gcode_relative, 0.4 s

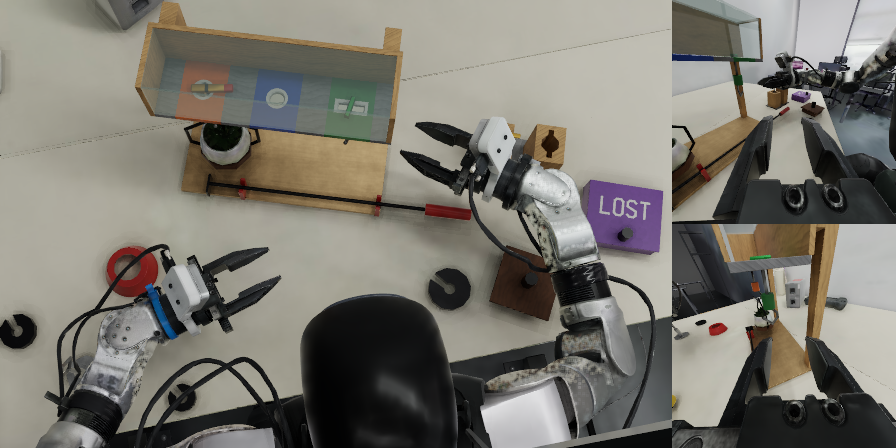R 344 -111 129, 58 81 -10, 80 -59 -8, 35. L 214 89 149, 31 -95 0, -95 -31 1, 29. Camera -5 42 1085, 27 -4 -96, -16 -99 0

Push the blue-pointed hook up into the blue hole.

T1 G91 G1 X-8.6 Y-20.7 Z-8.7 A-2.2 B3.1 C-16.0 S35.8
